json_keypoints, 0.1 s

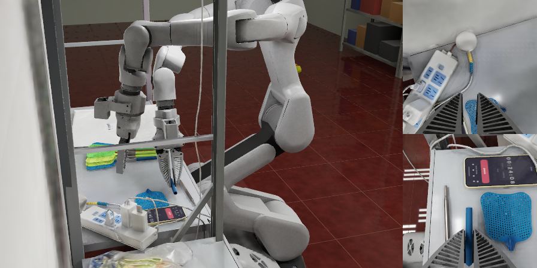R 283 279 35, 0 33 -94, 100 -4 -1, 12. L 449 333 143, 16 -6 -98, -32 -95 0, 24. Base. Camera 584 1669 822, -25 -88 -40, -96 27 0
{"right": {"points": [282.9, 239.3, 148.1, 267.2, 279.6, 35.0, 299.6, 278.2, 34.6]}, "left": {"points": [429.1, 339.8, 261.2, 441.8, 311.9, 143.1, 455.8, 353.8, 143.0]}, "base": [0.0, 0.0, 0.000]}

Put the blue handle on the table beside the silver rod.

{"right": {"points": [283.9, 240.0, 139.5, 274.4, 280.0, 26.4, 294.4, 279.2, 26.1]}, "left": {"points": [429.2, 339.8, 261.2, 441.5, 311.2, 143.1, 456.1, 354.5, 143.0]}, "base": [-0.1, -0.1, 0.000]}
